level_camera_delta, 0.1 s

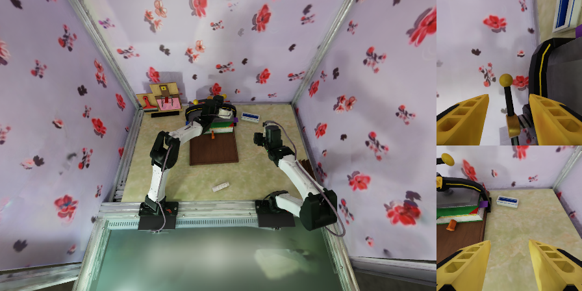R 243 765 512, -1 58 81, 100 0 1, 57. L 16 737 719, 39 24 89, -10 97 -22, 59. Camera 963, 0 86 50, 100 0 0

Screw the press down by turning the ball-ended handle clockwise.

R503485493501496500501 L499505514498497501501
